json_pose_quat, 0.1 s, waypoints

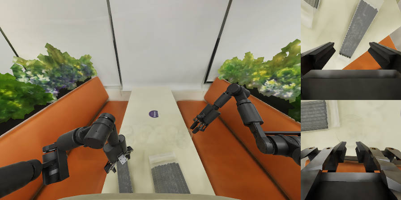R 604 -296 159, -3 43 -90, 100 7 0, 23. L 399 157 110, 5 0 -100, -73 68 -4, 76. Base. Camera 112 2 703, 85 0 -53, 1 -100 0
{"right": {"position": [0.604, -0.296, 0.159], "rotation": [0.161, -0.664, -0.714, -0.152], "gripper": 0.023}, "left": {"position": [0.399, 0.157, 0.110], "rotation": [0.022, -0.398, 0.917, -0.010], "gripper": 0.076}, "base": [0.000, 0.000, 0.000]}

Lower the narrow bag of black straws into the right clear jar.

{"right": {"position": [0.604, -0.296, 0.154], "gripper": 0.026}, "left": {"position": [0.355, 0.142, 0.076], "rotation": [0.045, -0.200, 0.979, 0.004], "gripper": 0.077}, "base": [-0.001, 0.000, -0.001]}
